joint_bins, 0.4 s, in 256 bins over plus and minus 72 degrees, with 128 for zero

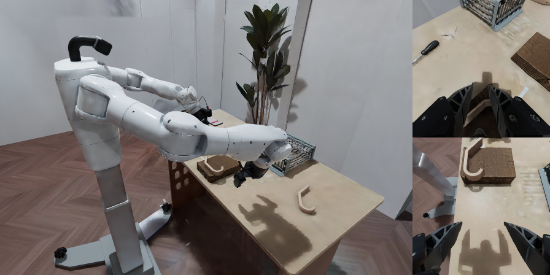R joints -22 -32 8 -51 20 -16 81, 451 -396 86, -2 42 -91, 100 4 0, 88. L joints 22 -56 -4 -82 -84 49 13, 536 44 77, 37 -33 -87, -65 -76 1, 30. Camera -51 -930 688, 44 75 -49, 86 -51 0

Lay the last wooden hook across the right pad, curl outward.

128 128 128 128 128 128 128 255 119 145 141 141 154 115 82 103
